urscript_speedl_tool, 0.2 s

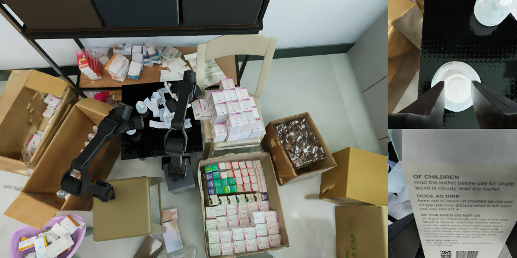R -61 1135 517, -17 96 23, 84 2 55, 58. L -338 1119 386, -8 91 40, 99 2 16, 19. Camera 1656, 0 95 31, 100 0 0

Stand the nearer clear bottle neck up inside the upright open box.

speedl(in_tool([0.000, 0.000, 0.000, 0.00, 0.00, 0.00]), a=5) # right
rq_move(94) # right
speedl(in_tool([-0.046, -0.027, -0.086, -0.02, -0.01, 0.04]), a=5) # left
rq_move(218) # left
